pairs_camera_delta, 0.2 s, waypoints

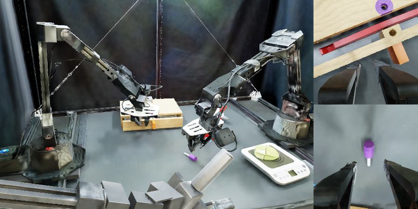R 137 151 846, -12 84 53, -83 22 -52, 34. L -58 84 1037, 10 55 83, 98 8 -17, 14. Camera 525, 1 -92 -39

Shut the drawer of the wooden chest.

R: position x=+0 y=-2 z=-1 rotation rx=+0.0 ry=+0.0 rz=+0.3 grip=+1 | L: position x=-3 y=-9 z=+21 rotation rx=+0.4 ry=-0.3 rz=+0.3 grip=+1
